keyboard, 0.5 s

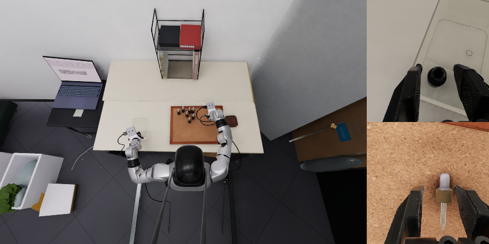R 187 997 426, 3 92 39, 98 -10 15, 34. L -337 978 289, -29 69 67, 92 -1 40, 34. Camera 1045, -1 93 36, 100 1 0

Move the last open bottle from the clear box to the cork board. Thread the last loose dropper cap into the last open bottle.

R> d1 f13 x1 L> f8 x34
